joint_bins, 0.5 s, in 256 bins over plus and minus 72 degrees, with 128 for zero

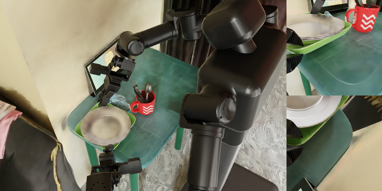R joints -76 -2 86 -61 -92 52 -14, 520 153 48, 25 45 -86, 74 -66 -13, 16. L joints 27 49 25 -93 -45 -64 -22, 328 327 46, 49 -66 -57, -43 39 -82, 14. Camera -160 805 1138, 37 -55 -75, -83 -56 0

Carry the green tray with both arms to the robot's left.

129 129 129 130 129 127 130 76 126 128 127 130 125 127 131 71
